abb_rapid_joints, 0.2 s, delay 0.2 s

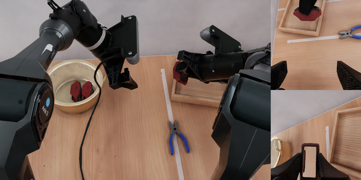R joints -33 100 -59 60 55 -53, 384 -177 121, 54 52 -66, 0 -78 -62, 29. L joints -15 105 -82 -34 63 94, 366 -39 142, 9 -53 -84, -99 2 -12, 82. Camera -133 -22 713, 61 -3 -79, -5 -100 0
T_ROB_R: MoveAbsJ [-32.5,100.3,-58.7,60.2,54.5,-53.1], vmax, fine, tool0;
T_ROB_R: g_MoveTo 28.8;
T_ROB_L: MoveAbsJ [-15.1,104.8,-81.7,-34.2,62.7,94.0], vmax, fine, tool0;
T_ROB_L: g_MoveTo 82.0;

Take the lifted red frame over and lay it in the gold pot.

T_ROB_R: MoveAbsJ [-33.0,99.0,-54.2,67.8,59.9,-59.2], vmax, fine, tool0;
T_ROB_R: g_MoveTo 21.9;
T_ROB_L: MoveAbsJ [-17.6,104.4,-80.7,-42.2,60.9,96.8], vmax, fine, tool0;
T_ROB_L: g_MoveTo 82.1;
